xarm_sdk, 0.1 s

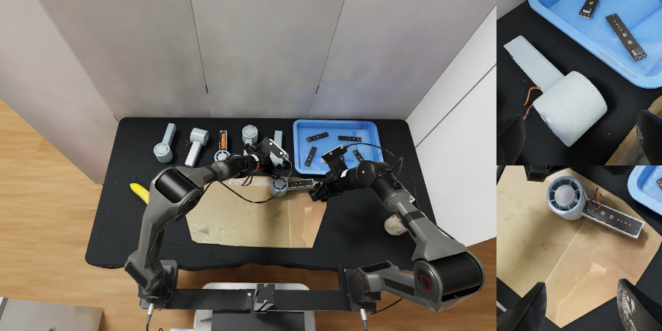R 245 -178 178, 18 37 -91, 57 -80 -21, 52. L 403 -48 80, 50 -53 -68, -73 -68 0, 86. Camera -110 30 1013, 46 1 -89, 2 -100 0
right.set_servo_cartesian([245.3, -178.5, 178.2, -167.2, -20.8, 30.9])
right.set_gripper_position(439)
left.set_servo_cartesian([403.1, -47.9, 79.9, -180.0, -46.9, -46.9])
left.set_gripper_position(736)

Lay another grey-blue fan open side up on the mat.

right.set_servo_cartesian([247.1, -177.8, 181.2, -167.3, -21.6, 30.7])
right.set_gripper_position(445)
left.set_servo_cartesian([412.1, -53.7, 100.6, -178.4, -45.8, -36.8])
left.set_gripper_position(740)
